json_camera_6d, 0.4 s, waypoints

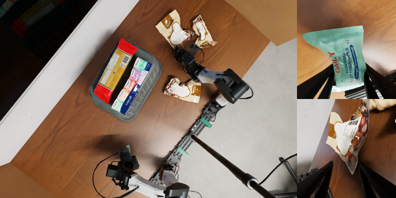R 190 -299 1240, -28 -76 59, 76 19 62, 55. L -109 348 1187, -3 -11 99, 93 -36 -1, 54. Camera 1275, 0 -4 -100
{"right": {"position": [0.190, -0.299, 1.240], "rotation": [0.581, -0.625, -0.522, 0.763, 0.195, 0.616], "gripper": 0.055}, "left": {"position": [-0.109, 0.348, 1.187], "rotation": [-0.362, -0.925, -0.116, 0.932, -0.363, -0.012], "gripper": 0.054}}

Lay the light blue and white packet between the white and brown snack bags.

{"right": {"position": [0.190, -0.298, 1.248], "rotation": [0.578, -0.625, -0.525, 0.771, 0.207, 0.602], "gripper": 0.054}, "left": {"position": [-0.119, 0.351, 1.121], "rotation": [-0.522, -0.842, -0.137, 0.848, -0.529, 0.025], "gripper": 0.013}}
